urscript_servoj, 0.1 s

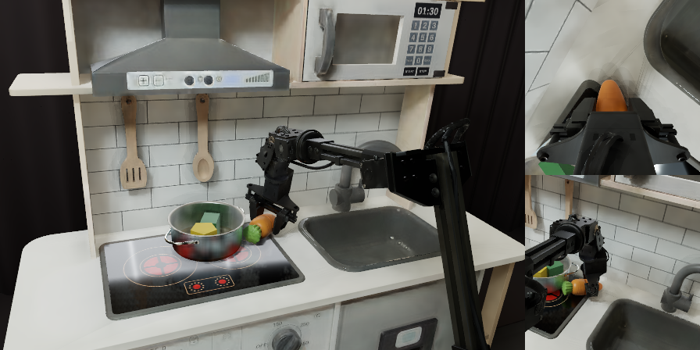R joints 4 24 -14 -3 67 62, 427 24 26, 23 -2 -97, -82 -54 -18, 35. Camera -188 336 384, 84 -40 -37, -42 -91 4
servoj([0.0705, 0.4135, -0.2458, -0.0439, 1.1695, 1.0795])
rq_move(84)

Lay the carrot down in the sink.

servoj([0.0556, 0.3955, -0.2661, -0.0378, 1.2012, 1.0616])
rq_move(158)
